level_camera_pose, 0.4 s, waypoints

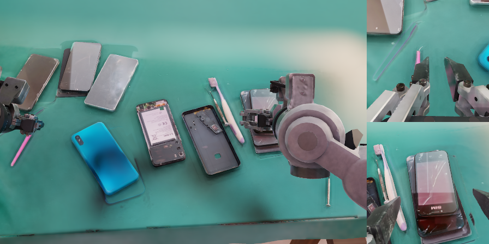R 182 785 569, -1 74 67, 100 0 2, 88. L -309 806 558, 15 85 51, 96 0 -27, 20. Camera 853, 0 82 57, 100 0 0
R546696392499574567600500502088 L423702390515585551596500473020

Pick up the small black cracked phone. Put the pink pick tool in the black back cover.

L413701380515584552596500472019
